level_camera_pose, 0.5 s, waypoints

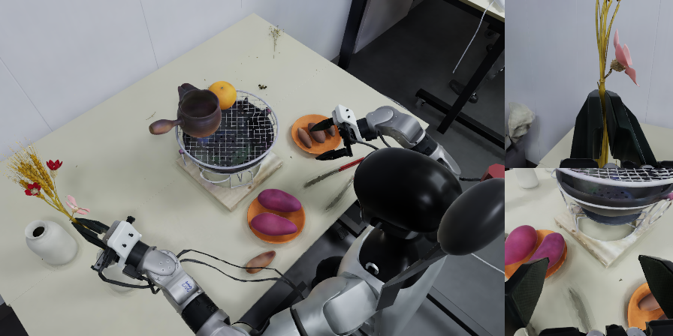R 173 753 558, -90 44 -6, -6 1 100, 82. L -305 615 276, -88 -31 36, 38 0 92, 4. Camera 908, 1 84 54, 100 -1 0
R543688389410544494494501600082 L424654319412469536538500592004

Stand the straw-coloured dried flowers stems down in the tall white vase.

L425671318412469536538500592000
